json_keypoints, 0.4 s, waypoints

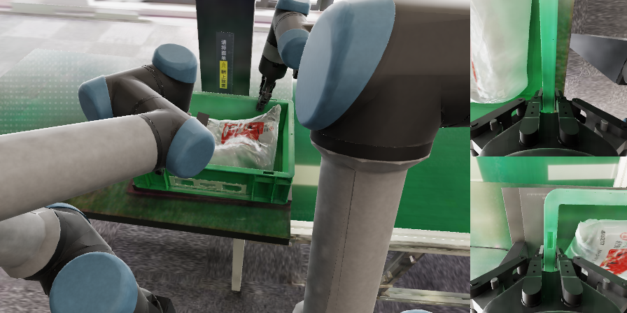R 600 48 158, -2 18 -98, -100 -4 1, 15. L 312 256 160, -1 25 -97, -100 -3 0, 16. Camera -126 18 702, 67 10 -73, 16 -99 2
{"right": {"points": [602.2, 27.0, 276.1, 617.9, 49.1, 157.9, 582.6, 47.6, 158.2]}, "left": {"points": [312.7, 226.4, 276.5, 293.8, 255.5, 160.2, 329.9, 256.5, 160.2]}}

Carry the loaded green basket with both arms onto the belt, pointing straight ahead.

{"right": {"points": [602.6, 26.3, 282.3, 611.9, 47.9, 164.2, 591.9, 47.1, 164.2]}, "left": {"points": [313.6, 226.6, 280.5, 303.3, 255.4, 164.0, 323.4, 256.0, 164.2]}}
